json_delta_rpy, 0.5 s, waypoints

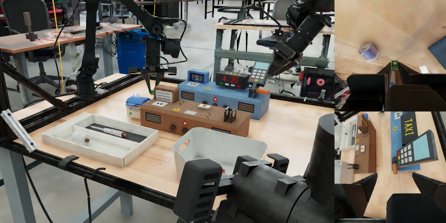R 162 -201 161, -20 50 -84, 96 -6 -27, 79. L 100 219 53, -44 -24 -87, 47 -88 0, 13. Camera -844 -372 426, 81 45 -38, 49 -87 -1

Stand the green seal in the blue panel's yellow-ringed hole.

{"right": {"position": {"x": 0.0, "y": 0.2, "z": 0.1}, "rotation": {"roll": 0.0, "pitch": -0.1, "yaw": 0.0}, "grip": 1.00}, "left": {"position": {"x": 1.3, "y": -0.5, "z": 46.5}, "rotation": {"roll": -0.6, "pitch": -1.1, "yaw": -0.9}, "grip": 0.00}}
